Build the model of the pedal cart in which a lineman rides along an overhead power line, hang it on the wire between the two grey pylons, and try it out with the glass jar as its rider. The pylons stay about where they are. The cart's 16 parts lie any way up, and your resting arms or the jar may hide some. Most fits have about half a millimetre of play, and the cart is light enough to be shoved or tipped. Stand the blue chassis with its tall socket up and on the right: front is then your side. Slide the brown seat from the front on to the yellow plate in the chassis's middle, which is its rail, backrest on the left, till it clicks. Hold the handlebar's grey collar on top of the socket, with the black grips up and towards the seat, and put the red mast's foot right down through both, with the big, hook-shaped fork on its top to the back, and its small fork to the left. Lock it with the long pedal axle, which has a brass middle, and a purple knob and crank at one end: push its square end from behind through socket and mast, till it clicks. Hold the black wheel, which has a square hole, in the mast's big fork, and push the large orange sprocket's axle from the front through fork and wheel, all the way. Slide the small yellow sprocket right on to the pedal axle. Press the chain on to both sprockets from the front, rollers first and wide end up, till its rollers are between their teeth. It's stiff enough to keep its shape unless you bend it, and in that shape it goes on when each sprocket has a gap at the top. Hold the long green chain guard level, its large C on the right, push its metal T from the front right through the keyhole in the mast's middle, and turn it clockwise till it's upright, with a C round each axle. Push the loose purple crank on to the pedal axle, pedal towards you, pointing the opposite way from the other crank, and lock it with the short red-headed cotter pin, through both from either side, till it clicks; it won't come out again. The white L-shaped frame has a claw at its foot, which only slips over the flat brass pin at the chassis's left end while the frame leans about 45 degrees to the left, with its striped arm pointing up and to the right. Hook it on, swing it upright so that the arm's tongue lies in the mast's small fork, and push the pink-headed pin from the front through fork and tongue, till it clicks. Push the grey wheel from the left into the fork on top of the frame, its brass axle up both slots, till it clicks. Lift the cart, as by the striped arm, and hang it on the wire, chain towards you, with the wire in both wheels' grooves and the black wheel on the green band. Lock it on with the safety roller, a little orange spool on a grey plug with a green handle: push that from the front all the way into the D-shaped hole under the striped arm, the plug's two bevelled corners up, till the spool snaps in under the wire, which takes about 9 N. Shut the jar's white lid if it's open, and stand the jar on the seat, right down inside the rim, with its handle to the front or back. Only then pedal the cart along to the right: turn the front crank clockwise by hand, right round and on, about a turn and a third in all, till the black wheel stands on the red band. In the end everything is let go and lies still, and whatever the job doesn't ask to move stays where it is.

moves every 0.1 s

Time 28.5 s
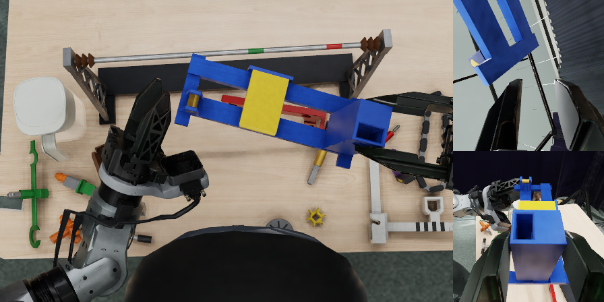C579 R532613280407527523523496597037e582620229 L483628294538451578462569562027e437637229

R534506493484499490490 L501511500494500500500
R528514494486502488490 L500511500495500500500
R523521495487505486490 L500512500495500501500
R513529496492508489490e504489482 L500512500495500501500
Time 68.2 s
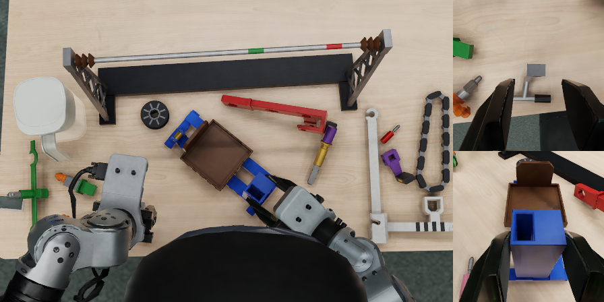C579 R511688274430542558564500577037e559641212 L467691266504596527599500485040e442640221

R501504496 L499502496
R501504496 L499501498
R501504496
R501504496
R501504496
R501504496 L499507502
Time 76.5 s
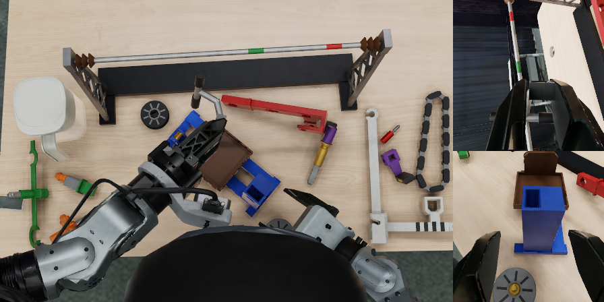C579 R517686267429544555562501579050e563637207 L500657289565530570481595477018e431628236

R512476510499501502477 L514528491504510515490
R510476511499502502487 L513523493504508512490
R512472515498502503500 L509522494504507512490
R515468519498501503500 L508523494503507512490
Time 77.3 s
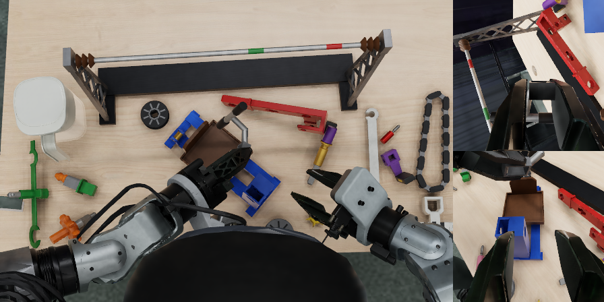C579 R525671274426546550561512579032e571632210 L507672284568543559456589486018e437633239

R506472536494498508500 L504512499503504506490
R494483532493498510500 L502510499503503506490e504505498
R485494528493497510500 L502506499502502504490
R480500523494497509500 L500503501502501503490
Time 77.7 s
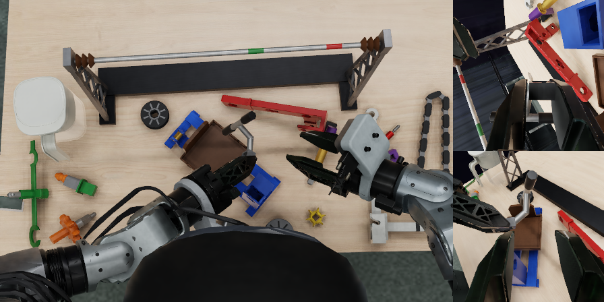C579 R521666286418540541554526580032e571635223 L508677282568547556449585489018e438635239

R484502517495498506500 L500500504
R487501512497499505500 L500499503
R488500510498499504500 L500498503
R489499509500499503500 L499497503
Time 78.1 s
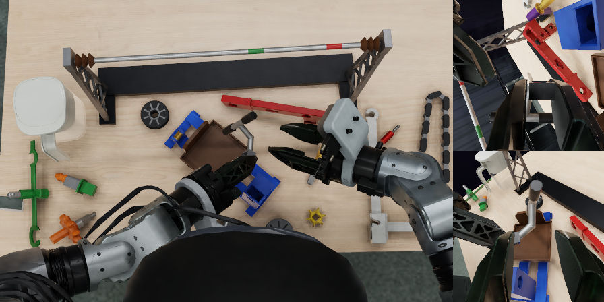C579 R516668289415538536549534580032e568637229 L508677282567548556448585490018e439636239

R491498509501500503500 L499497503
R492497509 L499497503
R495495509503501502500 L499497503
R495495509503500501500 L499497503
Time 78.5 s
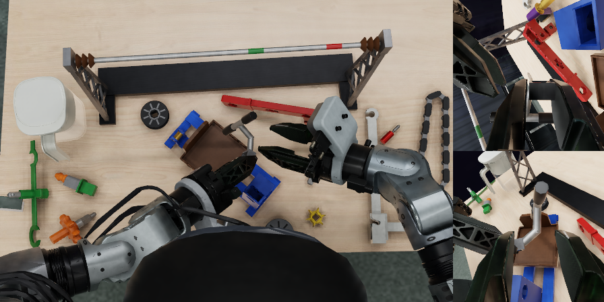C579 R513669289414537534548537580032e566638231 L508677282567548556448585490018e439636239

R494495509503500501500 L499497503
R493495509503500502500 L499497503
R496495509503501502500 L499497503
R498494509503501501500 L499497503
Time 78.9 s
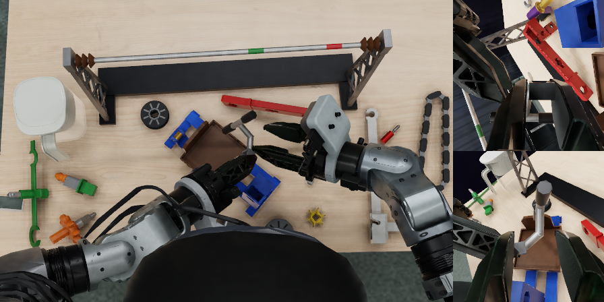C579 R511670289413536533546539580032e565639232 L508677283567548557448585490018e439636239

R500492508503501500500 L500498502
R500492508504501500500
R500492508504501501500
R500492509504501501500
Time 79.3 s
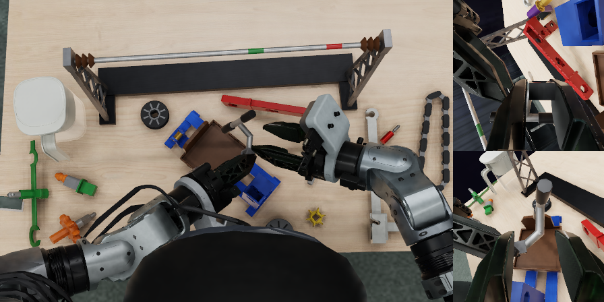C579 R511670289413536533546539580032e565639232 L508677283567547557448585490018e439636239

R500492508504501501500
R500492508504501501500
R500492508504501501500
R500492508504501500500
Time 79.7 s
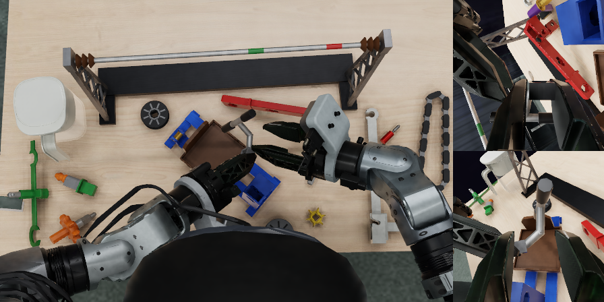C579 R511670290413536533546539580032e565639232 L508677283567547557448585491018e439636240

R500493508503501500500
R500492508503501500500
R500492508504501501500
R500492508504501501500
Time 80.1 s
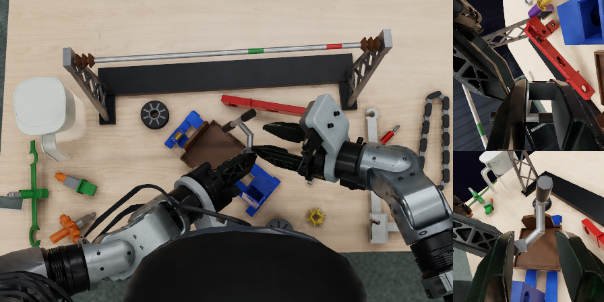C579 R511670289413536533546539580032e565639232 L508677283567547557448585491018e439636240

R500491508504501501500
R501492508503502501500
R501492508504502501500
R501492508504501501500
R501492508504501501500
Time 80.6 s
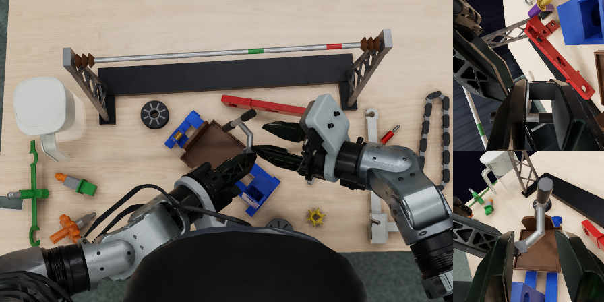C579 R511670289413536533546539580032e565639232 L508677283567547557448585491018e439636240

R501492508503501500500
R501493508503502500500
R501492508503502500500
R500491509504501501500
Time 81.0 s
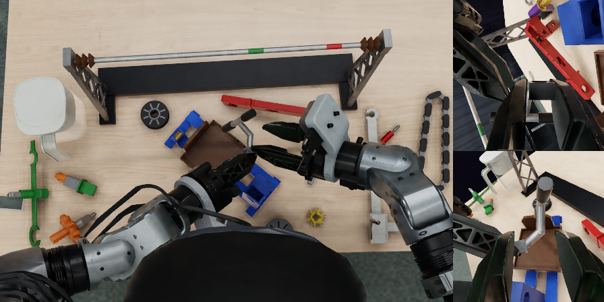C579 R511670289413537533546539580032e565639232 L508677283567547557448585491018e439636240

R501492508504501501500
R501492508504501501500
R501492508504502501500
R501492508504502501500
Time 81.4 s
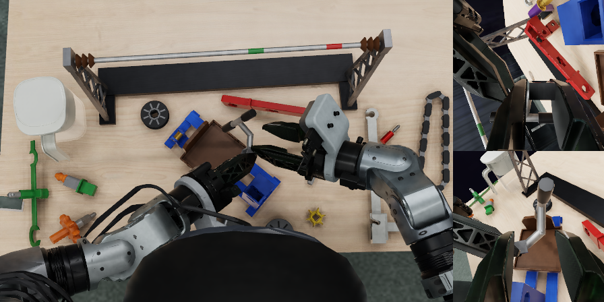C579 R511670289413536532546539580032e565639232 L508677283567547557448585491018e439636240

R501492508504502501500
R501492508504501501500
R501492508504501500500
R501492508503502500500
R501493508503502500500
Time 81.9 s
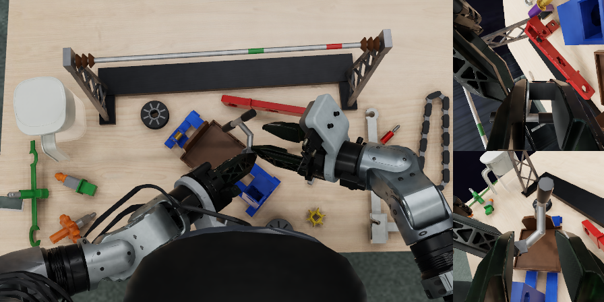C579 R511670289413536533546539580032e565639232 L508677283567547557448585491018e439636240

R501492508504501501500
R501492508504501501500
R501492508504502501500
R501493509503502500500
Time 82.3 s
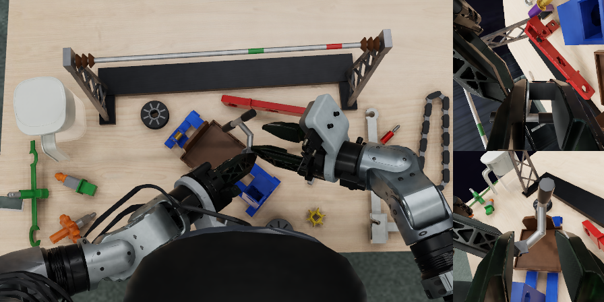C579 R511670289413536532546539580032e565639232 L508677283567547557448585491018e439636240

R501493509504502500500
R501492508503501501500
R501491508504501501500
R500491508504501501500
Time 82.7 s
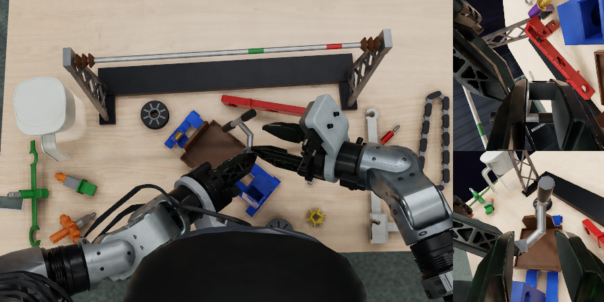C579 R511670289413537532546539580032e565639232 L508677283567547557448585491018e439636240

R501492509504502501500
R501492509504502501500
R501492509504502501500
R501492509504502501500
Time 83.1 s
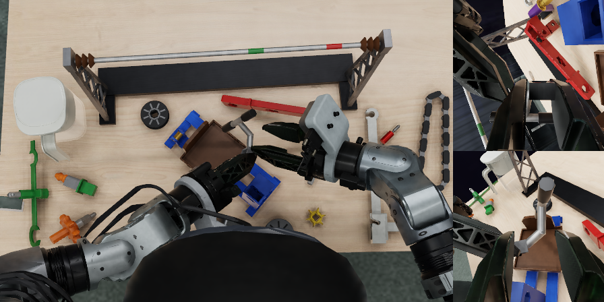C579 R511670289413536532546539580032e565639232 L508677283567547557448585491018e439636240

R501492508504502501500
R501493507503501500500
R501494506
R500494506
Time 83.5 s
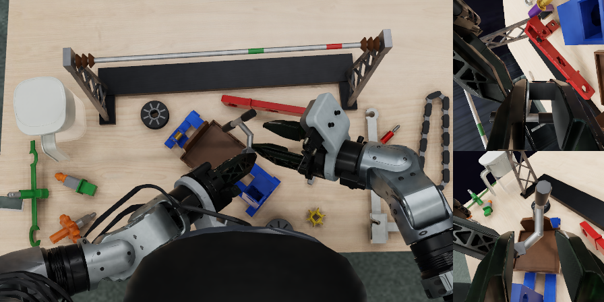C579 R511670290413536534546538580032e565639232 L508677283567547557448585491018e439636240

R500494506
R496493513504502501500
R492491518505503501500
R493493517504503501500
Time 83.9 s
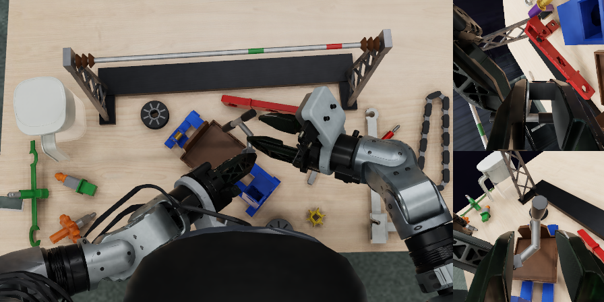C579 R509669293413534536547537580032e563639234 L508677283567547557448585491018e439636240

R493497513503502500500
R492499511
R491498510
R493498509
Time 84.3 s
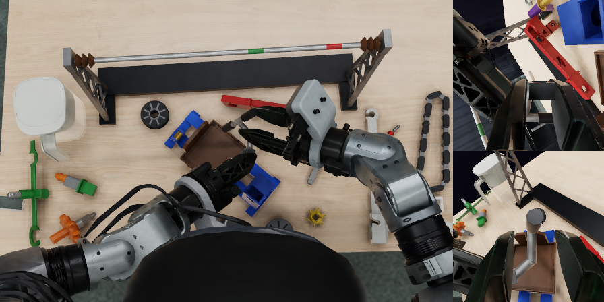C579 R506669295413534536548537580032e561640236 L508677283567547557448585491018e439636240

R493498508
R493498508
R493497507
R495497507
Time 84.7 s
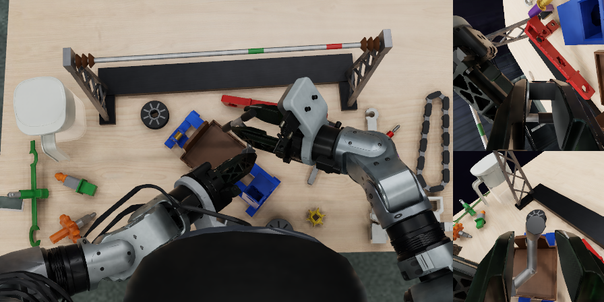C579 R504670296414535536548537580032e559640237 L508677283567547557448585491018e439636240

R495497507
R497496506
R498495505
R499494505503500501468
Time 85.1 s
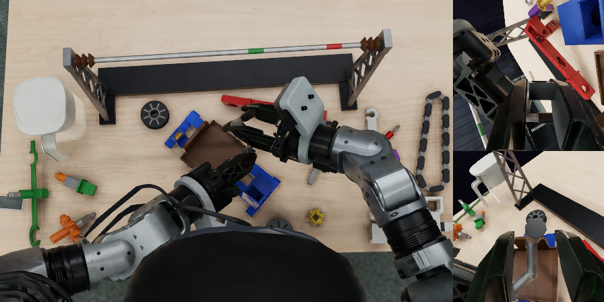C579 R503671296414535537548537580024e559641238 L508677283567547557448585491018e439636240

R499494505503500501468
R499494505503500501483
R500495506502501500490
R500495506502501500490
R500495506502501500490
R500495506
R500495506
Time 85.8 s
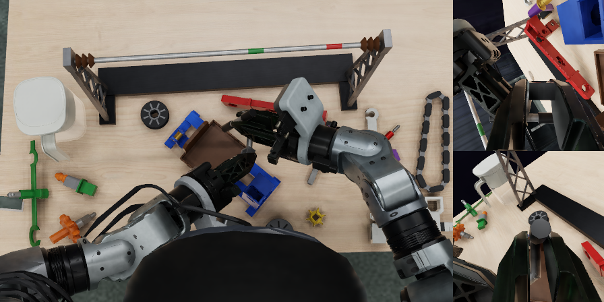C579 R503671296413534535547537580010e559641238 L508677283567547557448585491018e439636240

R500495506
R500496506
R501496505
R501497504
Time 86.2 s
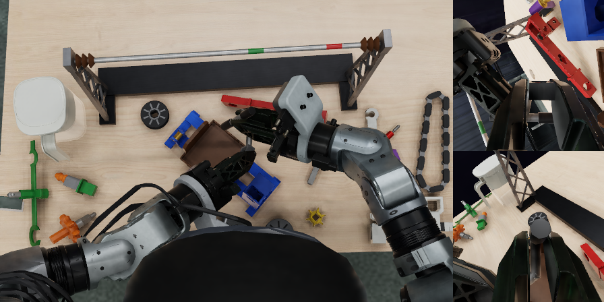C579 R503670297413534535547536581010e559641238 L508676284567546558448585491018e439636240

R501497504 L500501498
R501497504 L500501498
R501497504 L500501498
R501497504 L500501498
R501498504
R501498503 L500501498
R501498503 L500501498
R501498503 L500501498
R501498503 L500501498
R501495506503502500490 L500501499500501500519
R501492508504502500490 L500501499500501500519
R501493507503501501490 L500501500500500500515
R498496499 L498499504
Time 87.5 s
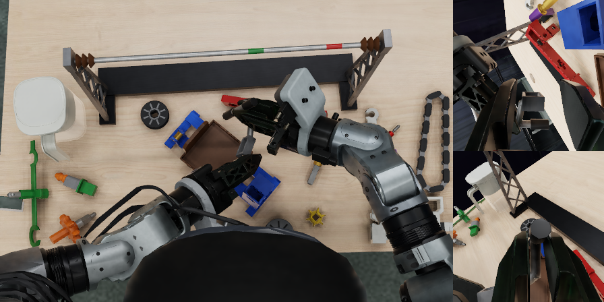C579 R503668300414533540550533580010e558640239 L509677282568547556449585491036e438635239

R499499498 L494497501
R499500497 L491494498
R499500497 L487491495
R499500497 L486489494
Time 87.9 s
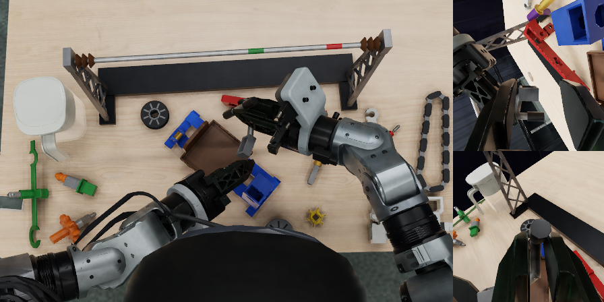C579 R503668300414533540550533580010e558640239 L506676280568548556448585491036e436634238

R499500497 L487489495
R498500497 L490489497
R499500497 L494492501
R499500497 L497495504
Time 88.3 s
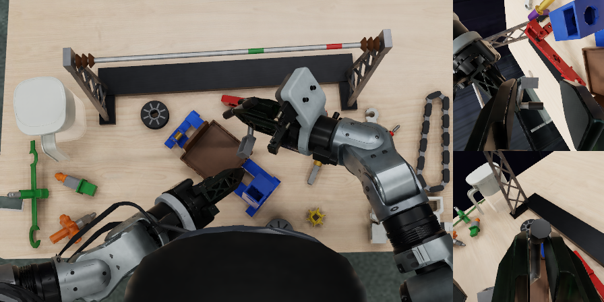C579 R503668300414532540550533580010e559640239 L503673277568547556448585491036e433631236

R511492493498496506490 L498497506
R524485489497494511490 L497498506
R526484489496494513490 L497498506
R521478485495493515490 L493487504503502499500
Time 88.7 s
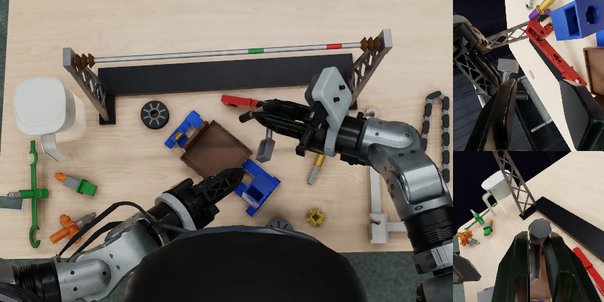C579 R510664297409524534541540582010e563639238 L503672277568547556448585492036e432629236

R519471481495492518490 L489475503504506498500
R514464477494492520490 L484459501506512496500
R507458475494492521490 L484448501507516493500
R501453475494491521490 L484446501507518492500
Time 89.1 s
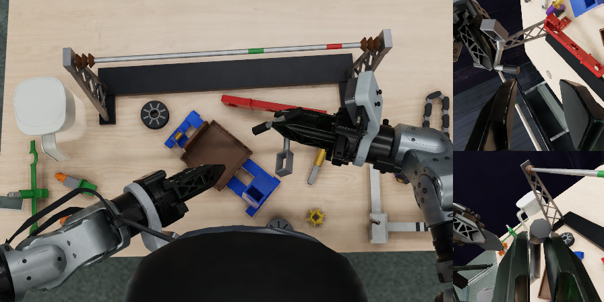C579 R514652291403505525524553581010e567637235 L496659277578541547451587506036e426615236

R498450475494491521490 L486447502507519491500
R495448478494491521490 L487451504507519491500
R494446479494491521490 L486456507507518492500
R496455485495492517490 L488461509507517493500
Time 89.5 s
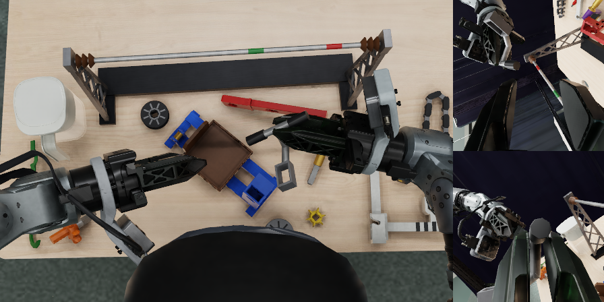C579 R512634285403483517503561579010e568636233 L492643277591529528464590525036e425602237

R498464489496493514490 L489464510508517493500
R500476493497495509490 L493469510509517493500
R501482495498497507490 L496473510509517494500
R501490496498498504490 L501478510509517494500
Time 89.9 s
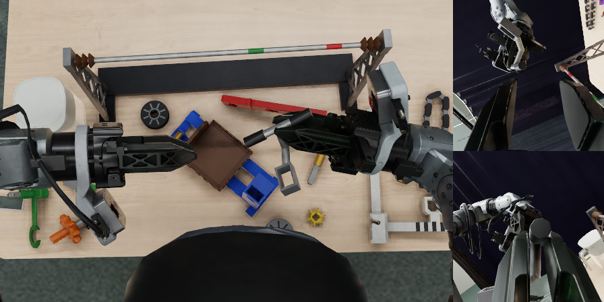C579 R512626283404474514494563577010e568636234 L492633278598519506480590539036e426603242

R501495497499498503490 L504482509510517494500
R500497497 L509489507509515494500
R501498497 L511493506509512495500
R501499497 L511494506508509496500
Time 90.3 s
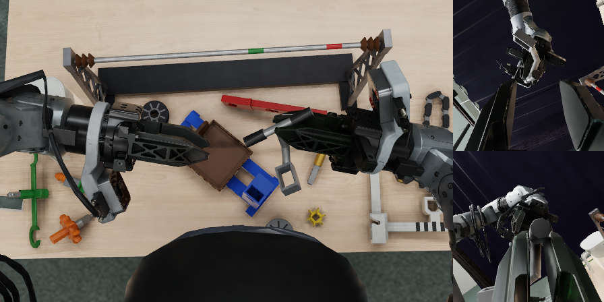C579 R512625283405473513493563577010e568636234 L496631277598513488495588548036e429608249

R501499497 L508495507507506497500
R501499498 L507496507505504497500e507509509
R501499498 L506496506504503497500e506509507
R501499498 L506494507505502497500
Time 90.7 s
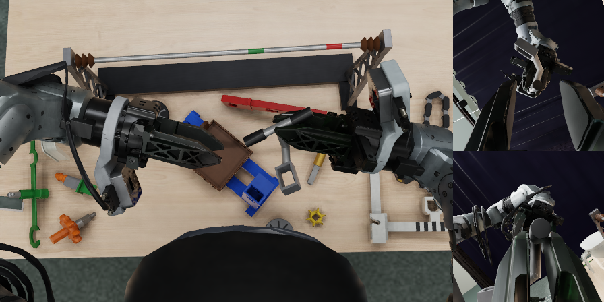C579 R512625283405473513493563577010e568636234 L499631276597511478502586551036e432612253

R501500497 L503493508505500498500
R501500497 L504494507504500497500
R501500498 L506493507504500497500
L505492508504500497500
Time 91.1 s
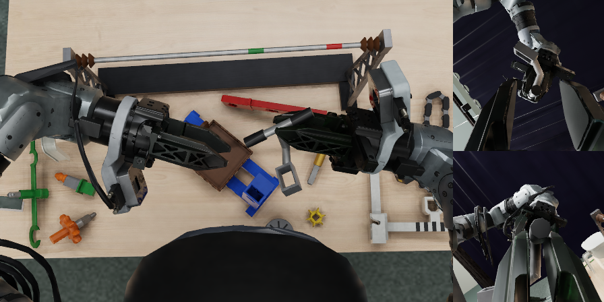C579 R512625283405472512492563577010e568636234 L501632276596510475504585552036e433613254

L502493508504498498500
L500493508503498498500
L500493508503498498500
L500493507503498498500
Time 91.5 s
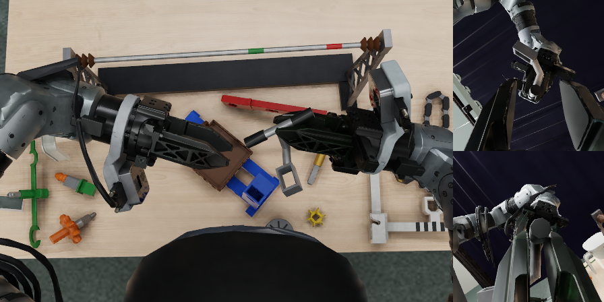C579 R512625283405472512491563577010e568636234 L501632276596510475505585553036e433613254

L500493508502498498500
L500493508502498498500
L500493508502498498500
L500493507503498498500
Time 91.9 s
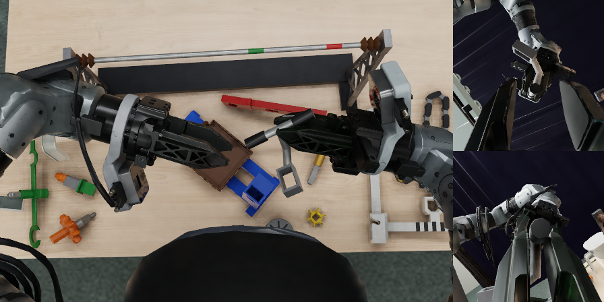C579 R512625282405471512491563577010e568636234 L501632276596510474505585553036e433613254

L500493507503498498500
L500493507503498498500
L500493507503498498500
L500492507503498498500
L500492507502498498500
L500493506502498498500
L500494506502498498500
L500494506502498498500
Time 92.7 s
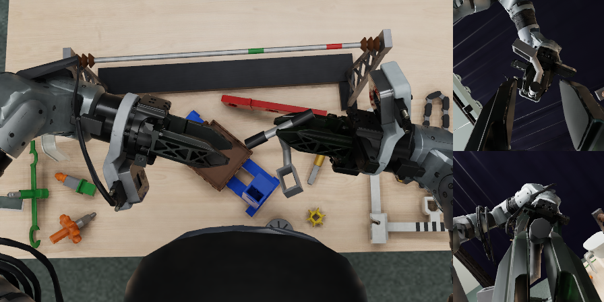C579 R512625282405472512491563577010e568636234 L501632277596510475505584554036e433613254

L500494506502498498500
L500494506501498498500
L500494506501498498500
L500494506501498498500
L500494505
L500494505
L500494504
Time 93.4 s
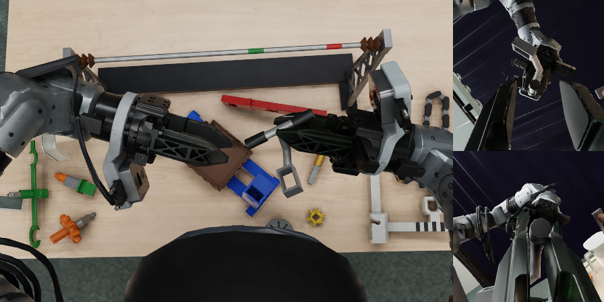C579 R512625282405472512491563577010e568636234 L501631277596510475505584554036e433613254

L500494504
L500495504
L500495504
L500495504
L500495504
L500495504
L500496503
L500497502
L500499501
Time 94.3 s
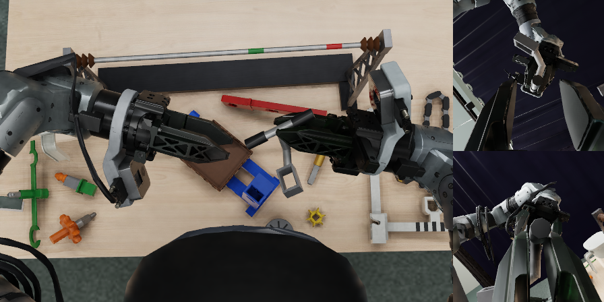C579 R512625282405472512491563577010e568636234 L501630278597509476506584555036e433613255

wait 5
L506497503502501501500
L512495506503503501500
L511496504502503501500
L510501501
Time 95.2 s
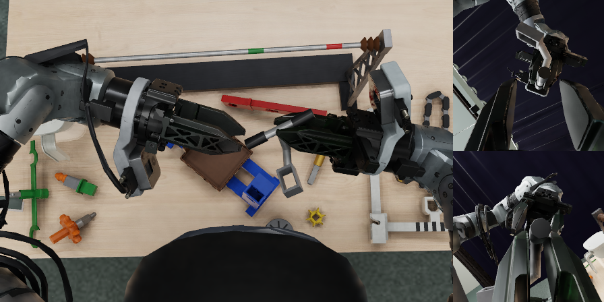C579 R512625282405472512491563577010e568636234 L505628279596509475507581558036e435613257

L510504499
L512502497
L510501497
L509501496
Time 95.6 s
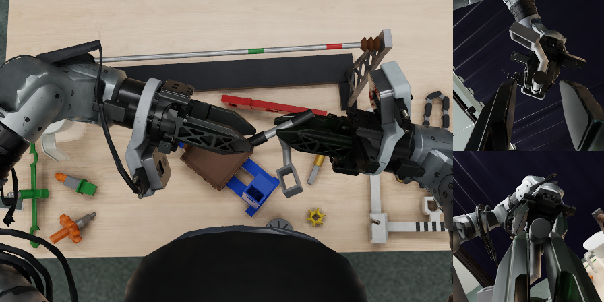C579 R512625282405472512491563577010e568636234 L508629280596511475506582557036e437614258

L509501496
L508501496
L507501496
L506501496
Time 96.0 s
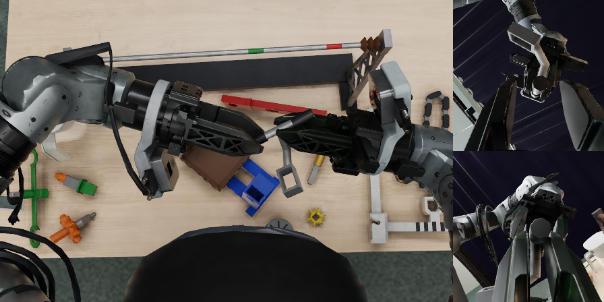C579 R512625282405472512491563577010e568636234 L510629279596511475506582557036e437615259

L505501496
L503501497
L502501497499502499463
L502501497499502499463
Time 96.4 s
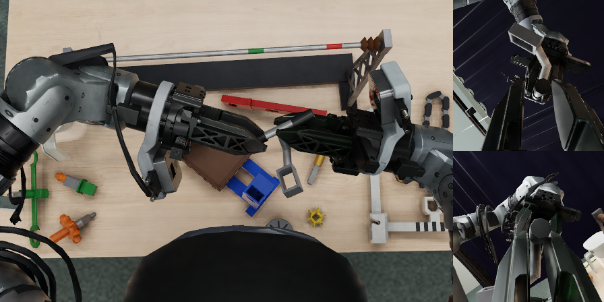C579 R512625282405471512491563577010e568636234 L511629279596510474507582557017e438615259

L501502498500501500478
L501502498500501500489
L501502498500501500489
L501502498500501500489
L501502498
L501502498
L501502498
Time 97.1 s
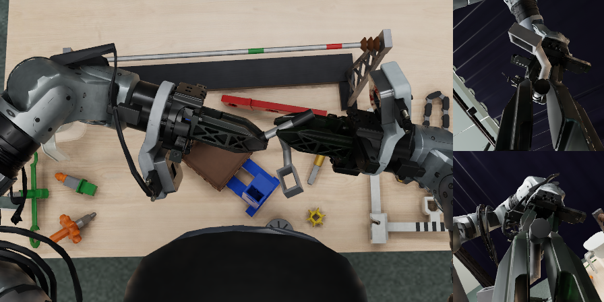C579 R512625282405472512491563577010e568636234 L511629279596510474507582557011e438615259

L501501498
L501501498
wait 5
R499500500500500499519
R499500500500500500519
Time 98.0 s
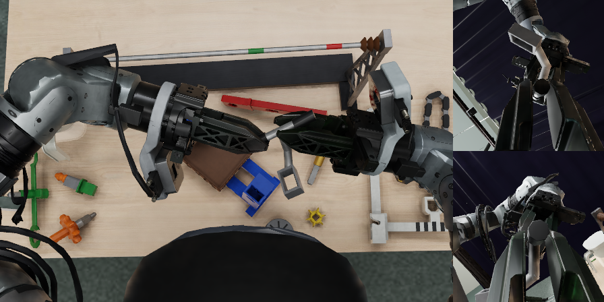C579 R512625282405472513492564577020e568636234 L511629278596510473508582557011e438615259

R500499500500500500514
L498500503
R505500498 L498500503
R510501498 L498500503
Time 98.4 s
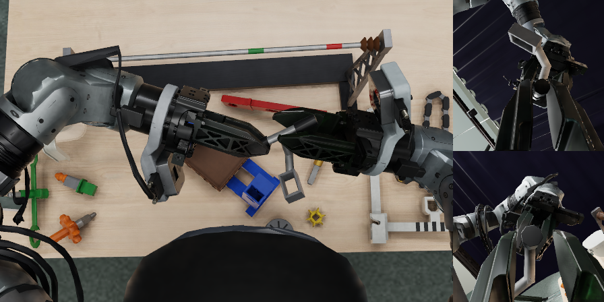C579 R513625282405472512491564576028e569636233 L511629278596509473508582557011e438615260

R516503498 L499500503
R520505499 L499500502
R519505498 L499500502
R516504499 L499499502
